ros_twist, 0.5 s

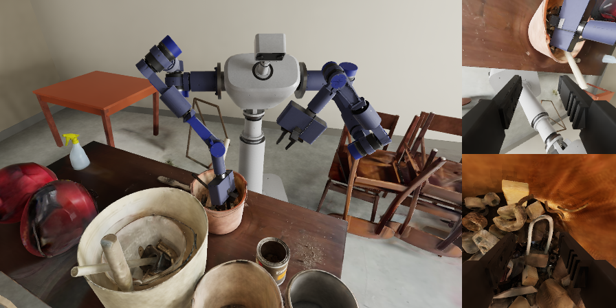R 582 -165 89, 30 14 -95, 89 -40 22, 40. L 515 51 365, -11 -47 -88, -21 -85 48, 34. Base. Camera 1304 -164 862, -83 2 -56, 2 100 0

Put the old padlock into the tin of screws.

right_twist: {linear: {x: 0.011, y: 0.007, z: -0.033}, angular: {x: 0.00, y: 0.00, z: 0.00}}
right_gripper: {position: 0.040}
left_twist: {linear: {x: 0.000, y: -0.002, z: 0.004}, angular: {x: 0.00, y: -0.01, z: 0.00}}
left_gripper: {position: 0.034}
cmd_vel: {linear: {x: 0.000, y: 0.000}, angular: {z: -0.009}}
